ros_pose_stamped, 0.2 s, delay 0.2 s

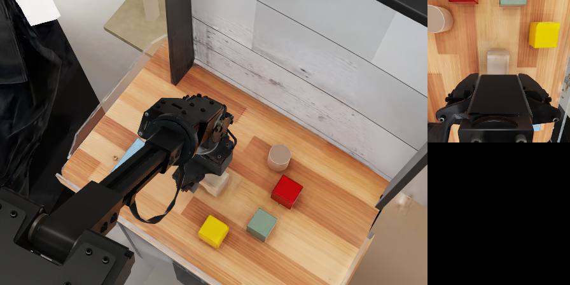R 282 27 50, 0 0 -100, -100 2 0, 52. Camera 79 -120 773, 31 19 -93, 54 -84 0
pose: {position: {x: 0.2822, y: 0.0272, z: 0.0502}, orientation: {x: 0.700, y: -0.714, z: -0.001, w: 0.001}}
gripper: {position: 0.0522}

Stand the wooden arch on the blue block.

pose: {position: {x: 0.2843, y: 0.0261, z: 0.0266}, orientation: {x: 0.701, y: -0.713, z: -0.001, w: 0.004}}
gripper: {position: 0.0533}
